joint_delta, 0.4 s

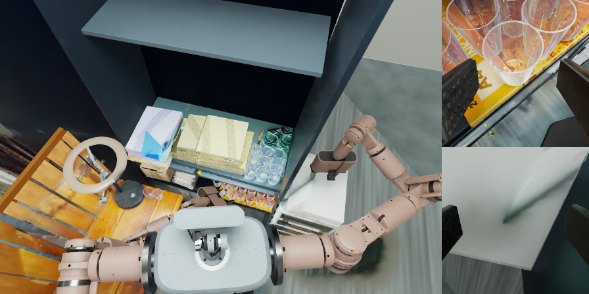R joints -14 25 32 -105 90 110 -138, 346 -493 393, -1 2 -100, 6 100 2, 82. L joints -95 -99 157 -78 6 44 -10, 395 -84 84, 36 -61 -71, -86 -50 0, 64. Camera -127 -18 1483, 51 -3 -86, -6 -100 0

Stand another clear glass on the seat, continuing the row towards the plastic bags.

L464477472576406458606501
